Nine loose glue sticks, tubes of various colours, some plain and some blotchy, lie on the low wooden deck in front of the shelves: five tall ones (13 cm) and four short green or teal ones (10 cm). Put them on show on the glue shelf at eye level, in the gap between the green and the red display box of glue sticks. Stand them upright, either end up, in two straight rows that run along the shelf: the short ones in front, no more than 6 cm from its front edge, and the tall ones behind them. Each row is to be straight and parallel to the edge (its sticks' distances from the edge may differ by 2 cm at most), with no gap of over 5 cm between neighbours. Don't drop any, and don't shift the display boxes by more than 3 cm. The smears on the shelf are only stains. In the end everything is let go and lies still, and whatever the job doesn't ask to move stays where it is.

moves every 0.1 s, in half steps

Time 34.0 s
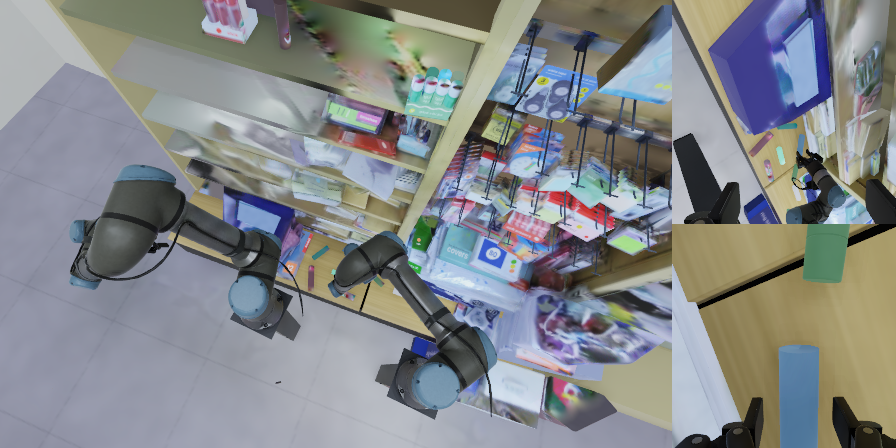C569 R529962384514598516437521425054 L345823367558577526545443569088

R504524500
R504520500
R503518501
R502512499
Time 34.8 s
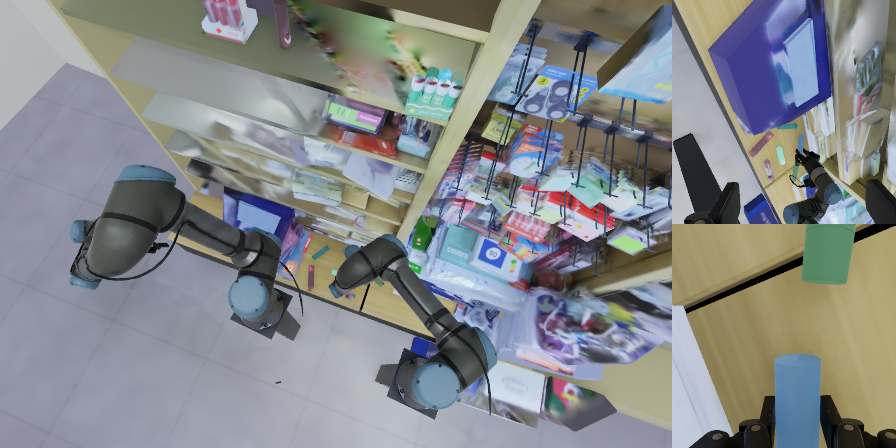C569 R530966384514598516437521425034 L345823367558577526545443569088

R500502500500500500464
R500500500500500500468
R500500500500500500468
R499486498500500500468
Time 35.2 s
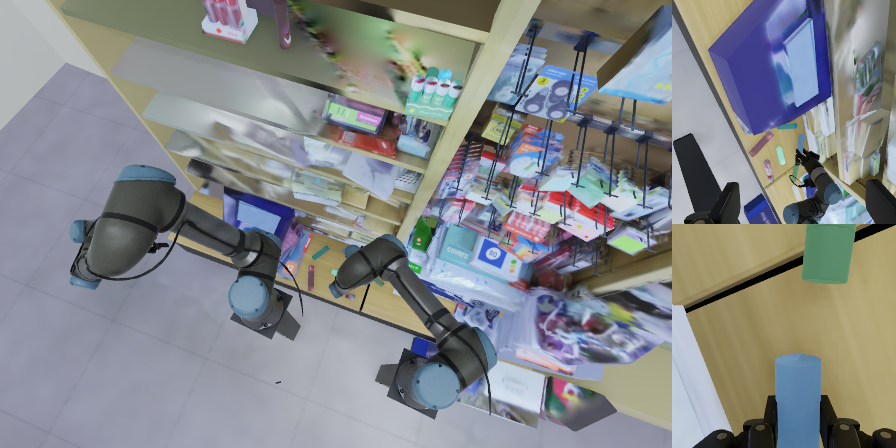C569 R530966384514598516437521425032 L345823367558577526545443569088

R497472497
R494448496499498498490
R488432498501494497490
R487416495502490495490
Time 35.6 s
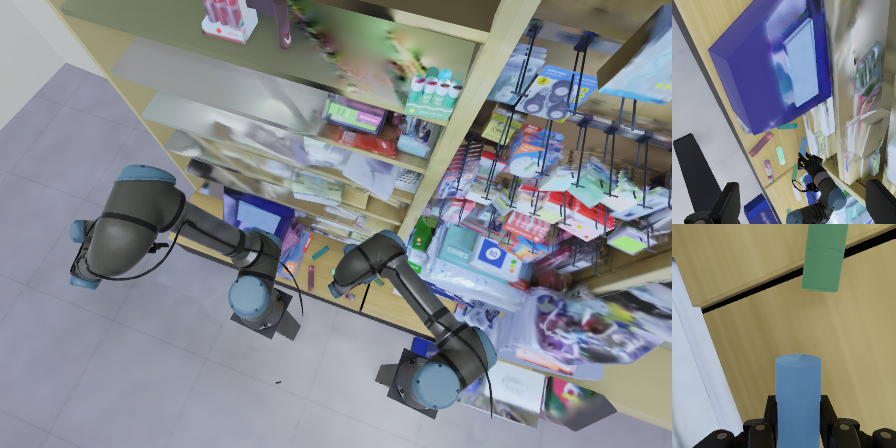C569 R530958383515598516439522423031 L345823367558577526545443569088

R483408492505488491490
R483416492505488491490
R484430494505490491490
R488452497502492495490
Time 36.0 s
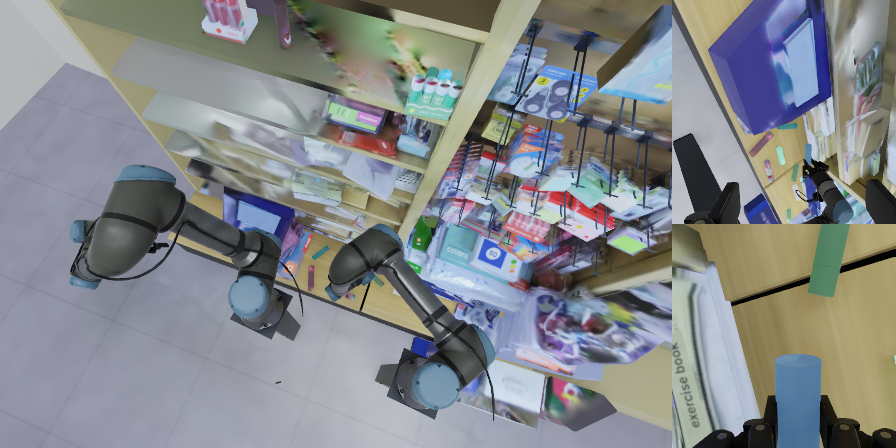C569 R527944381519596519446527420031 L345823367558577526545443569088

R488462498502494495490
R494478501
R496488502
R497496503
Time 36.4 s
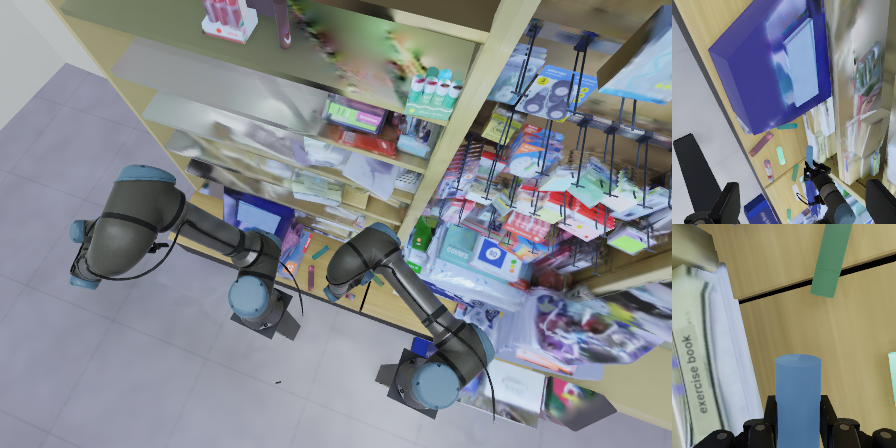C569 R526941380520596520448528419031 L345823367558577526545443569088

R497496503
R497496503
R497498503
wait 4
R495478498501496497490
